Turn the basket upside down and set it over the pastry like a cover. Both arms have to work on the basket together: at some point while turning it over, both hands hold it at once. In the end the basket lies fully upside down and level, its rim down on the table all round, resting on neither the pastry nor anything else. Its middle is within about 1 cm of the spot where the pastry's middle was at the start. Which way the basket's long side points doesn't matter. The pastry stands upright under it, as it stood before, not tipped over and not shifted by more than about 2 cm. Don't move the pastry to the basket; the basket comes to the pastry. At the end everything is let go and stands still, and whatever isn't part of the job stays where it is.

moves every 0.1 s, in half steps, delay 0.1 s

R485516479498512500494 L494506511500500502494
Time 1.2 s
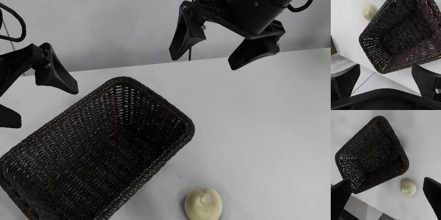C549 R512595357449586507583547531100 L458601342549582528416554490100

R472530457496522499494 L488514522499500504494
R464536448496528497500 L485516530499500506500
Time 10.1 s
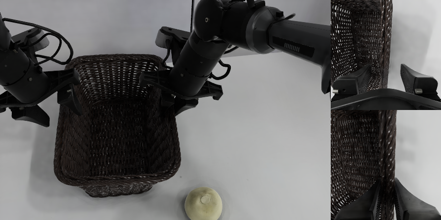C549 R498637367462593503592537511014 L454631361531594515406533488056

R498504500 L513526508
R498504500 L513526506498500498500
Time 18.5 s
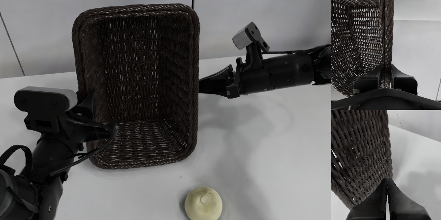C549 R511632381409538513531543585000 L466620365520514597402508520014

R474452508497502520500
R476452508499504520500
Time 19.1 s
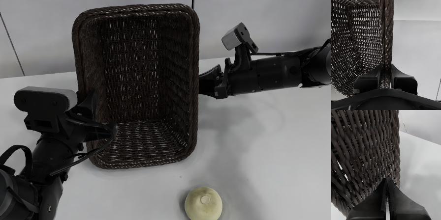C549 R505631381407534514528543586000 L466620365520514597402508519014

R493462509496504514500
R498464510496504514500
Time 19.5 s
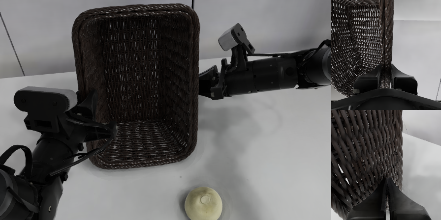C549 R504631381407534514528543586000 L466620365520514597402508519014

R500462510494504513500
R501466508496502512500
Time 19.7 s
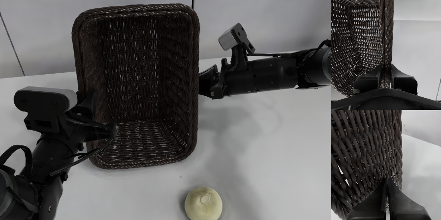C549 R504630381406532514528545585000 L466620365520514597402508519014

R501472506498502510500
R501476506501500506500
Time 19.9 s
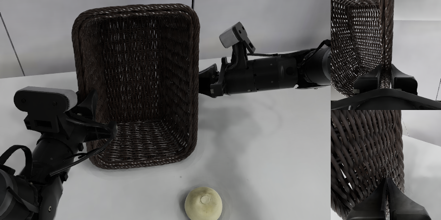C549 R503629381406530514527547584000 L466620365520514597402508519014

R501482506
R501488504
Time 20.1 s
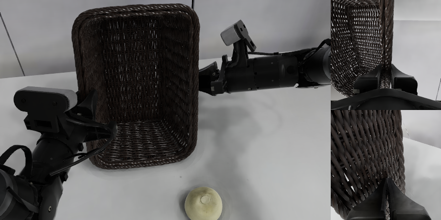C549 R503627381405529514527548584000 L466620365520514597402508519014

R502496502
hold
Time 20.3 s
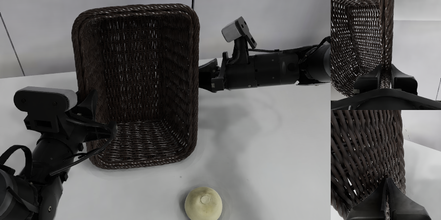C549 R503626382405528514527547584000 L466620365520514597402508519014

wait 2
R489508492 L500506500
R478512484 L500508500
R480512485 L500508500
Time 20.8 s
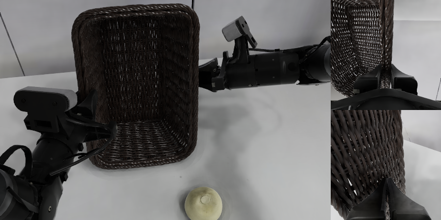C549 R503626382405528515527547584000 L466620365520514597402508519014

R484512487 L500508500
R486510486 L498508500498498498529
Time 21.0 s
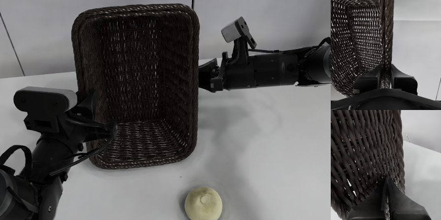C549 R503626382405528516528547584000 L466620365520514597402508519014

R486510484 L498508498498498498529
R486510484 L494500497501498494522
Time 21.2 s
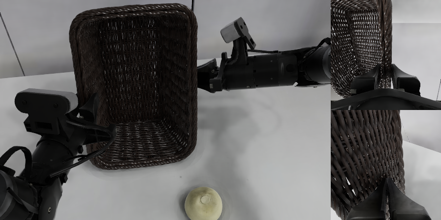C549 R502626381405528515527547584000 L466627363520523595402504520038

R492510487 L493458507512498488500
R494508489 L490444486504498488500
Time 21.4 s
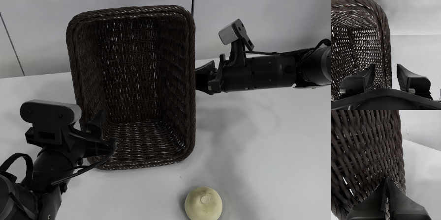C549 R502627380405528515527547584000 L465629362520525595402504520041

R495506491 L486440461489500492500
R495506493 L483436441485502492500
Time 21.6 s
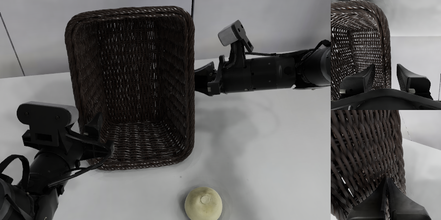C549 R502627380405528515527547584000 L464629359520531593402505519041

R495506493 L482436434487504492500
R495506493 L486442447493504491500
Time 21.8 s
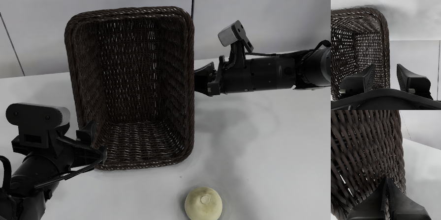C549 R502627380405528515527547584000 L462627352521539590402505520041

R495506493 L479446456492512489500
R495506493 L468448461488522486500
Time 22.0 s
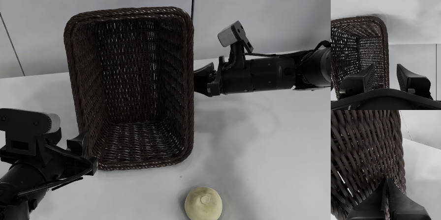C549 R501627379405528515527547584000 L460626346523544587403506522041

R497504495 L465454489489532482500
R499502496 L469460517491538480500
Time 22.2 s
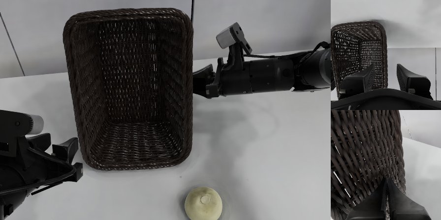C549 R501628379405529514527547584000 L455626343530550582405510529041

R499500496 L478464549495542477500
L485462572500544476500
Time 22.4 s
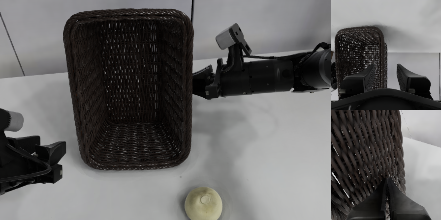C549 R501628378405529515527547584000 L451626345540552575409515538041

L495468584498546473467
L500468589498546471467
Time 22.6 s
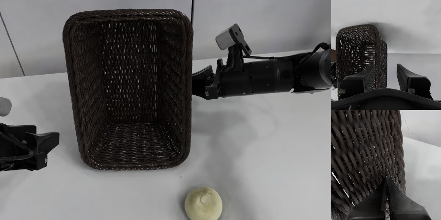C549 R501628378405529515527547584000 L449627351550552569414519547028

R498500500 L513468587499546467472
L519468584497546467490
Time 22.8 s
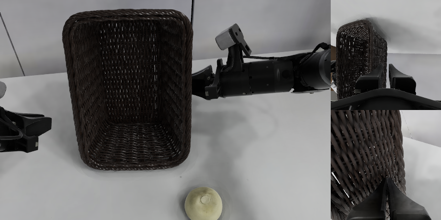C549 R501628378405529515527547584000 L448628359561550562421525557000

L543468576498544463500
L559464566500542462500
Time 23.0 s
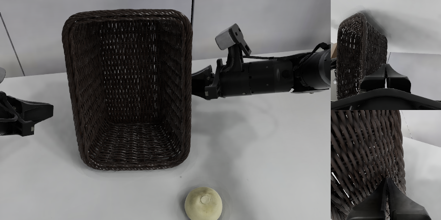C549 R501628378405528515527547584000 L450628366571546554430532564000

L550462540501528470500
L557458521504518474500
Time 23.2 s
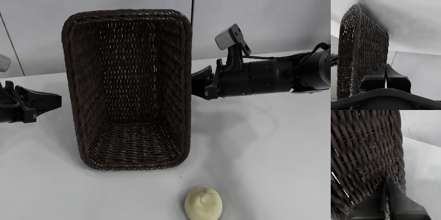C549 R501628378405528515527547584000 L452629370578540548438538569000

L565456510507510479500
L560454507507508481500
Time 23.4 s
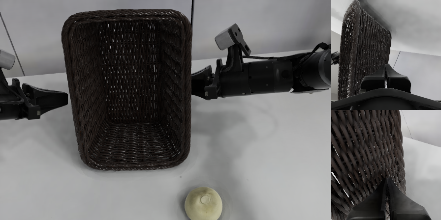C549 R501628378405529515527547584000 L456630371580538546441540570000

L555452509511504481500
L549452508511502481500
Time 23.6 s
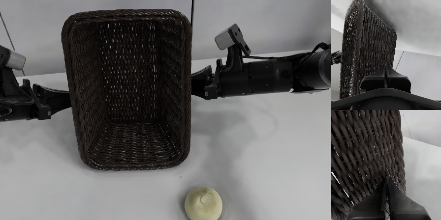C549 R501628378405529515527547584000 L460629371581536546442540571000

L540454506508502485500
R494500497 L538460502506502487500
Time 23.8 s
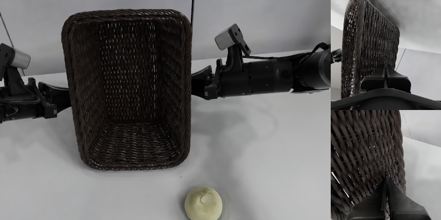C549 R501628378405529515527547584000 L462628372582533548442540571000

R491500495 L535462499504502488500
R487500492 L533462499504502490500
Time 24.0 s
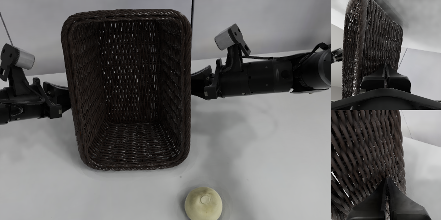C549 R500628378405529515528547584000 L463629372582532548442540571000

R485500492 L535460499504504490500
R483498489 L541460498504506490500
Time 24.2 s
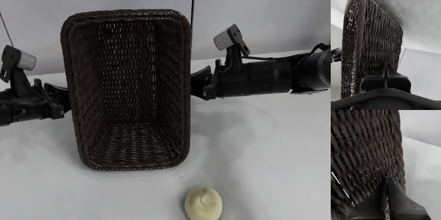C549 R500628378406529516528547584000 L463629372581533549441540570000

R480498487 L545458495505508491500
R480500485 L548456493505508491500
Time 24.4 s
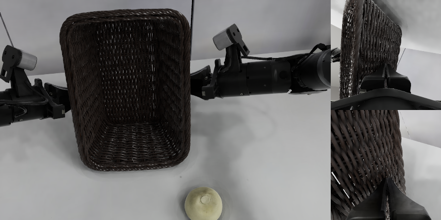C549 R500628379406529517530547583000 L463629373580533550440540569000

R480500485 L546456491504510488500
R482500485 L546454489504510488500
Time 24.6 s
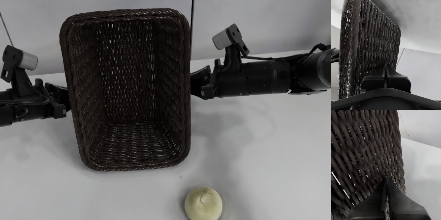C549 R500628379406529518530547583000 L463630373579533551439540569000

R482500483500494500500 L546452489504512488500
R482500483500494500500 L546452489504512488500
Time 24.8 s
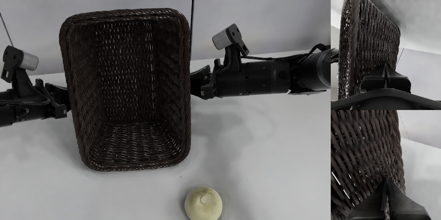C549 R500628379406529518530547583000 L463630373579533551439540569000

R482500483500494500500 L546452489506512489500
R484500483500494502500 L547452487504512488500
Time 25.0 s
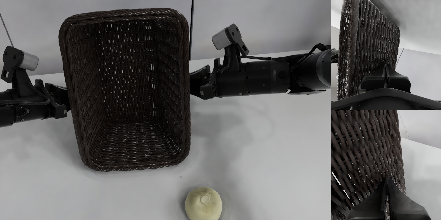C549 R500627379406529518530547583000 L463630373579534551439540568000

R484500485500494502500 L545454487506512489500
R484500485500494502500 L545454487506512489500
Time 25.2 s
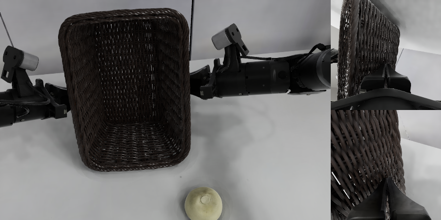C549 R500627379406529518531547583000 L463630373579534551439540568000

R482466485504492499500 L547420487509514493500
R480432485507492497500 L549384487513518496500
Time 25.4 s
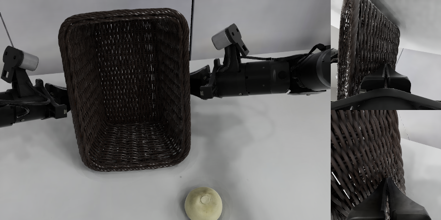C549 R500627379406530518531546583000 L463630373579534551439539568000

R480422485519488495500 L550376490524524504500
R480426485527486494500 L551380488535528510500
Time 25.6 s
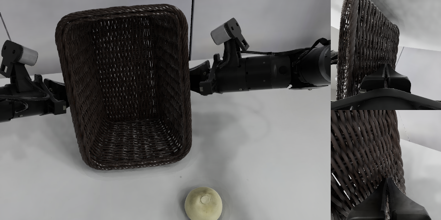C549 R500621379407531519531543585000 L463624373579535551438537569000

R480444483536482491500 L553396486545532513500
R479456480540482492500 L555408482548534516500
